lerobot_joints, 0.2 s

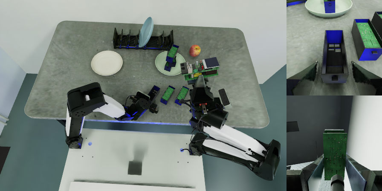R joints 56 42 26 87 0 37, 102 -176 519, 22 27 94, 97 2 -24, 35. L joints -66 112 43 34 -32 -19, 262 -59 32, 76 -41 -51, -48 -88 0, 58. Camera -187 -29 920, 47 1 -89, 5 -100 2
{"right_j1.pos": 56.4, "right_j2.pos": 42.4, "right_j3.pos": 26.4, "right_j4.pos": 86.9, "right_j5.pos": 0.4, "right_j6.pos": 37.5, "right_grip.pos": 39, "left_j1.pos": -65.9, "left_j2.pos": 112.1, "left_j3.pos": 42.8, "left_j4.pos": 34.1, "left_j5.pos": -32.4, "left_j6.pos": -18.7, "left_grip.pos": 66}

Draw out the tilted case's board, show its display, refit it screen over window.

{"right_j1.pos": 57.4, "right_j2.pos": 41.9, "right_j3.pos": 26.3, "right_j4.pos": 86.7, "right_j5.pos": 1.0, "right_j6.pos": 3.4, "right_grip.pos": 0, "left_j1.pos": -66.4, "left_j2.pos": 109.1, "left_j3.pos": 42.4, "left_j4.pos": 31.1, "left_j5.pos": -32.7, "left_j6.pos": -19.1, "left_grip.pos": 68}
